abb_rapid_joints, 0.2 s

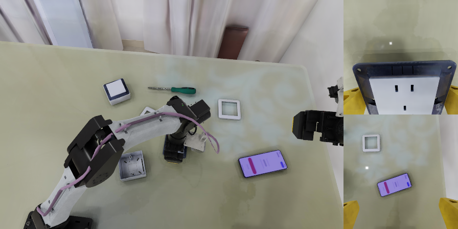R joints -13 76 99 -83 -5 -12, 274 -353 323, 49 -2 -87, 1 -100 3, 94. L joints -48 133 107 -64 -1 44, 298 -18 23, 0 2 -100, -100 4 0, 82. Camera 10 -17 804, 47 3 -88, 11 -99 2
T_ROB_R: MoveAbsJ [-12.6,76.4,98.5,-83.0,-5.2,-12.1], vmax, fine, tool0;
T_ROB_R: g_MoveTo 94.3;
T_ROB_L: MoveAbsJ [-48.1,133.5,106.7,-64.2,-0.7,44.3], vmax, fine, tool0;
T_ROB_L: g_MoveTo 81.6;

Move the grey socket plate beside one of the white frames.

T_ROB_R: g_MoveTo 94.4;
T_ROB_L: MoveAbsJ [-48.1,133.5,106.6,-64.1,-0.7,44.4], vmax, fine, tool0;
T_ROB_L: g_MoveTo 73.0;
